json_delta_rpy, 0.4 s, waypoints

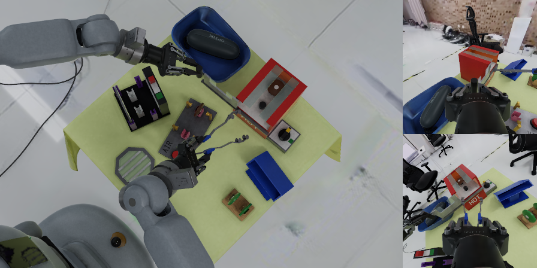R 549 -57 184, 71 5 -70, -37 -82 -43, 44. L 681 113 181, 54 -66 -53, -77 -63 0, 19. Camera 361 -228 1448, 15 16 -98, 72 -69 0

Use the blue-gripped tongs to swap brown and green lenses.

{"right": {"position": {"x": -8.2, "y": -13.3, "z": -27.1}, "rotation": {"roll": -12.6, "pitch": -10.1, "yaw": 9.1}, "grip": 0.41}, "left": {"position": {"x": -0.1, "y": -0.1, "z": 0.0}, "rotation": {"roll": 0.0, "pitch": 0.0, "yaw": 0.7}, "grip": 0.13}}
